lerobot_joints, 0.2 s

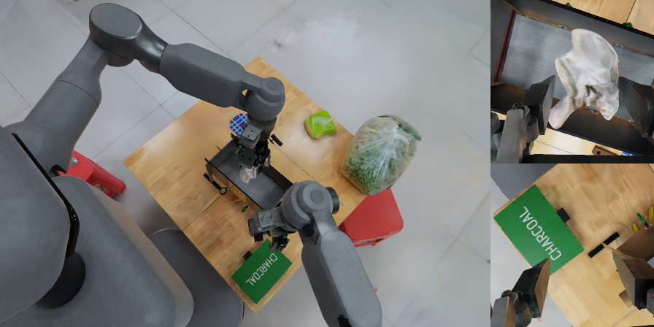R joints 7 38 -49 116 -4 -3 -88, 307 -120 244, -18 10 -98, 48 88 1, 61. L joints -27 -62 74 -88 -11 -16 76, 417 63 224, -24 -10 -97, -36 93 -1, 57. Camera 171 -177 1111, 26 28 -93, 73 -68 0
{"right_j1.pos": 7.1, "right_j2.pos": 38.1, "right_j3.pos": -49.4, "right_j4.pos": 116.3, "right_j5.pos": -3.8, "right_j6.pos": -3.0, "right_j7.pos": -87.5, "right_grip.pos": 69, "left_j1.pos": -27.5, "left_j2.pos": -61.8, "left_j3.pos": 74.4, "left_j4.pos": -87.6, "left_j5.pos": -11.4, "left_j6.pos": -15.6, "left_j7.pos": 76.0, "left_grip.pos": 64}

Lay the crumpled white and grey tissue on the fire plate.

{"right_j1.pos": 13.0, "right_j2.pos": 43.6, "right_j3.pos": -60.7, "right_j4.pos": 118.6, "right_j5.pos": -9.2, "right_j6.pos": -5.7, "right_j7.pos": -87.5, "right_grip.pos": 70, "left_j1.pos": -25.0, "left_j2.pos": -64.9, "left_j3.pos": 76.4, "left_j4.pos": -83.8, "left_j5.pos": -8.7, "left_j6.pos": -18.0, "left_j7.pos": 73.6, "left_grip.pos": 57}
